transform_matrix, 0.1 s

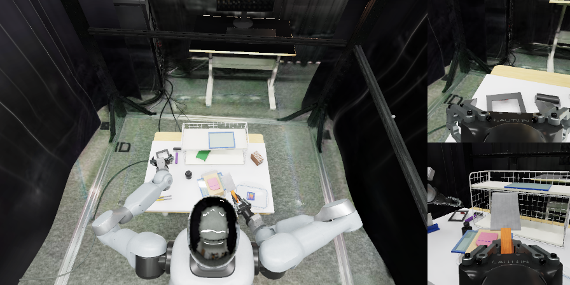R 373 -112 159, 85 45 -28, 47 -88 0, 18. L 668 333 76, 83 22 -51, 25 -97 -2, 101. Camera -140 5 1406, 57 0 -82, 1 -100 1
right matrix: 0.249 0.471 0.846 0.373 0.132 -0.882 0.452 -0.112 0.959 -0.001 -0.282 0.159; gripper: 0.018
left matrix: 0.496 0.247 0.832 0.668 0.110 -0.969 0.222 0.333 0.861 -0.018 -0.508 0.076; gripper: 0.101

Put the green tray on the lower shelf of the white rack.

right matrix: 0.273 0.493 0.826 0.406 0.170 -0.870 0.463 -0.111 0.947 0.014 -0.321 0.150; gripper: 0.003
left matrix: 0.456 0.356 0.815 0.677 0.168 -0.934 0.314 0.332 0.874 -0.006 -0.486 0.049
